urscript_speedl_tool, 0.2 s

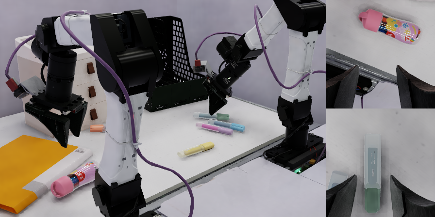R 163 541 1363, -64 76 13, 20 1 98, 45. L -217 428 900, -21 97 7, 31 0 95, 53. Camera 580, 0 37 93, 100 0 0

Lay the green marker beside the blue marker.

speedl(in_tool([-0.026, 0.000, 0.024, 0.01, 0.00, 0.00]), a=5) # right
rq_move(111) # right
speedl(in_tool([0.000, 0.000, 0.000, 0.00, 0.00, 0.00]), a=5) # left
rq_move(93) # left
